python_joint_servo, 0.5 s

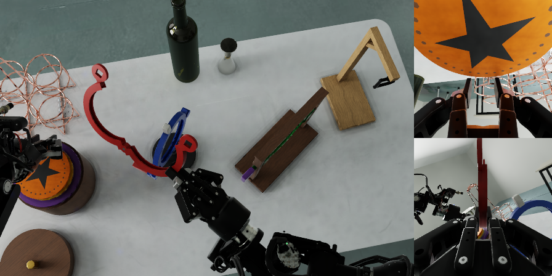R joints 25 -3 18 83 64 35 7, 380 72 242, 73 66 18, 63 -54 -56, 13. L joints -68 45 -3 -64 77 -34 5, 512 351 145, 53 -10 -84, 18 98 0, 36. Camera 202 34 1011, 29 -4 -96, -14 -99 0
right.servo_j([0.431, -0.044, 0.318, 1.452, 1.110, 0.619, 0.118])
right.gripper.move(0.013)
left.servo_j([-1.195, 0.789, -0.051, -1.124, 1.345, -0.598, 0.094])
left.gripper.move(0.036)

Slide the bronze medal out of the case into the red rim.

right.gripper.move(0.000)
left.servo_j([-1.174, 0.835, -0.050, -1.202, 1.335, -0.571, 0.123])
